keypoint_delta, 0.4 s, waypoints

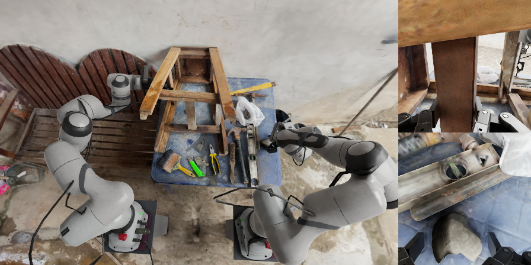R 407 1234 463, -41 89 20, 44 0 90, 88. L -173 1056 762, 98 21 4, 6 -12 -99, 48. Camera 1244, -1 92 40, 100 1 0

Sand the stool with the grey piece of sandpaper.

R500500501518500535482500464 L500500500498505540503495461
